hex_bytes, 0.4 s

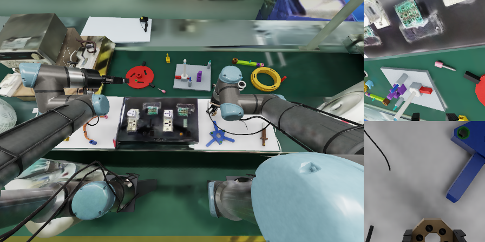R 178 705 346, 0 100 0, -71 0 -71, 44. L -271 527 423, 66 62 43, -75 49 45, 30. Camera 753, 0 93 38, 100 0 0

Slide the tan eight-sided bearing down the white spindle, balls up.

8038046EC800800800F68800800800800800800A48
